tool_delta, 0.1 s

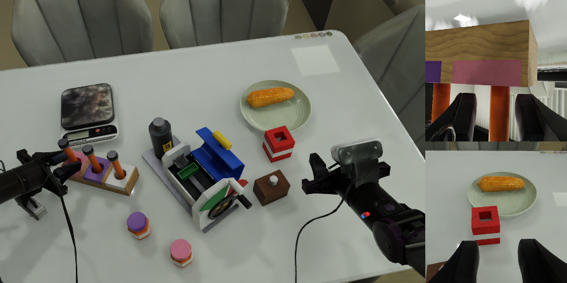R 219 566 363, -21 44 87, 97 0 24, 30. L -330 682 429, 56 43 70, -78 1 62, 29. Camera 743, 0 82 58, 100 0 0

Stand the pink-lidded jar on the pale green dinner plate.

R471453495514485491509 L498500470499498501501
